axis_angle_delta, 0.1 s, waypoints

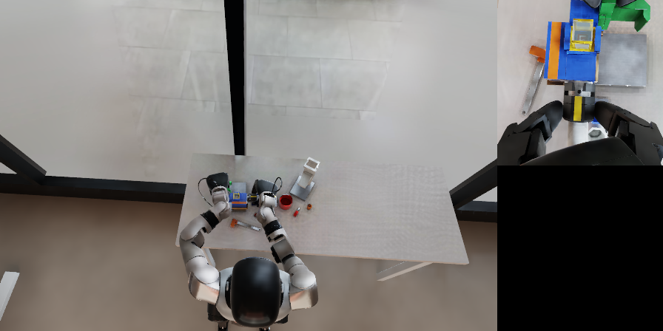R 384 12 102, -8 41 -91, 99 11 -4, 32, tips -12 62 129, -13 103 126, -47 42 59. L 399 130 128, 4 -18 -98, 100 8 3, 12, tips 5 74 122, 6 93 128, 45 42 56. Camera -99 14 1254, 48 3 -88, 6 -100 1

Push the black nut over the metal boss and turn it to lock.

right position: 0.0 0.4 0.2; rotation: -0.16 -0.51 0.84 0.6; gripper: 1.7; thumb: 0.0 0.0 0.0; index: 0.0 0.1 0.0
left position: -0.1 -0.3 -0.2; rotation: -0.38 0.78 0.49 0.6; gripper: 0.0; index: 0.0 0.0 0.0; middle: 0.0 0.0 0.0
